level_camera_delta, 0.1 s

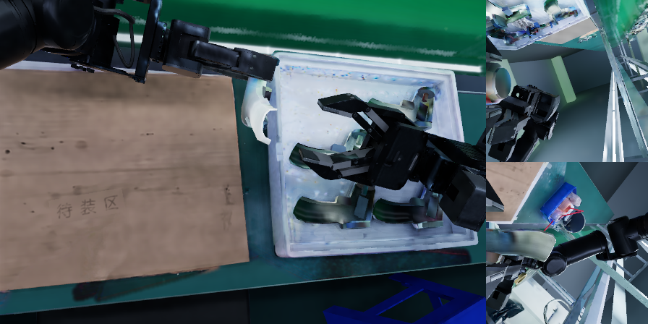R 260 458 148, -98 11 18, 7 -63 78, 60. L 207 501 234, 98 -11 -17, -16 -94 -32, 47. Camera 697, 33 92 21, 94 -34 0

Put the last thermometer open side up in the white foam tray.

R489502503500500499495 L500500500500500500456
